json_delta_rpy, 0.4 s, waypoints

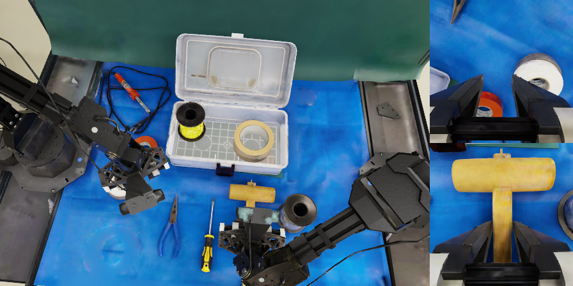R -116 -76 21, 74 -1 -67, 0 -100 2, 22. L -58 202 78, 1 -4 -100, -47 88 -4, 27. Camera -320 13 849, 44 2 -90, 9 -100 2

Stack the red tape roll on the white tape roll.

{"right": {"grip": 0.03}, "left": {"position": {"x": 112.3, "y": 54.9, "z": -1.8}, "rotation": {"roll": -0.9, "pitch": 7.9, "yaw": 31.9}, "grip": 0.64}}
